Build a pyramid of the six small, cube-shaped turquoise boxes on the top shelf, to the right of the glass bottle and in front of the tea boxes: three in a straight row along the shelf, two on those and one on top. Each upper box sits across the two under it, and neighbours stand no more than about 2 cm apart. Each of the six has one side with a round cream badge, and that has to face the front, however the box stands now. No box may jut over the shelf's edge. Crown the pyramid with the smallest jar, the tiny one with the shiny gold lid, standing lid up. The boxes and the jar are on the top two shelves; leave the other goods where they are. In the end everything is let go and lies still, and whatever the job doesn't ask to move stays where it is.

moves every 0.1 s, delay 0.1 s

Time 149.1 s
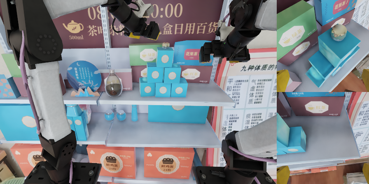C528 R575540385512566575599499485093 L510519411557559557571500429093

hold
hold
hold
hold
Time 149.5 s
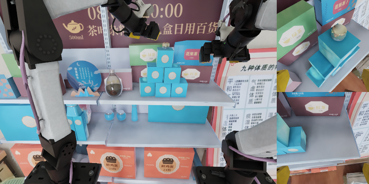C528 R575540385512566575599499485093 L510519411557559557571500429093

done
